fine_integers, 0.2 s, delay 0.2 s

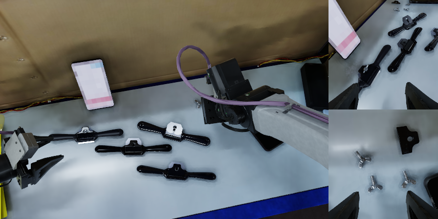R 393 -149 66, 43 -2 -90, -3 -100 1, 49. L 344 272 110, 35 -83 -44, -92 -40 1, 49. Camera 112 50 739, 41 -8 -91, -19 -98 0
39269,-14877,6589,30461,-433,6937,4886,34445,27206,11031,18872,-12341,11782,4945

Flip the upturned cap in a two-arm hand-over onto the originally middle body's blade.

43531,-17052,5774,30769,1871,7614,4828,34444,27203,11026,18871,-12327,11754,4940
